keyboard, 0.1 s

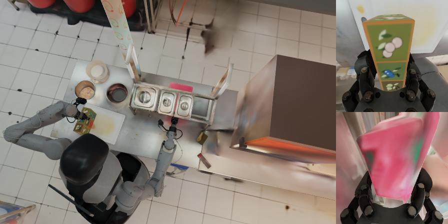R 65 1505 367, 20 0 98, 0 -100 0, 89. L -613 1453 322, 8 100 -1, 96 -8 -28, 64. Camera 1607, 0 97 24, 100 0 0

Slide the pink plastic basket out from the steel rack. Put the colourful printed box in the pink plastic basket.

R> a4 r2 s21 x41 L> d21 r6 s14 k3 e2 l1 x40
